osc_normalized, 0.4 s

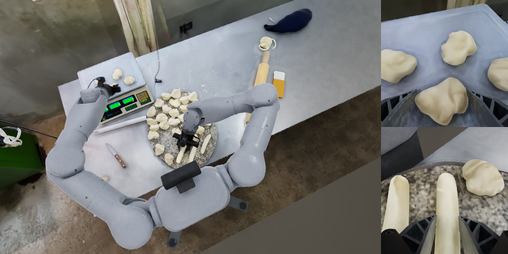R 197 -35 35, -42 49 -77, 76 65 0, 22. L 668 171 126, 64 -21 -74, -31 -95 0, 59. Camera 42 -20 1044, 25 -11 -96, -42 -91 -1

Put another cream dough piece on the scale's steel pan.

[-0.002, 0.001, 0.002, 0.000, 0.000, 0.000, 0.14, -0.001, -0.001, 0.003, 0.000, 0.000, 0.000, -1.00]
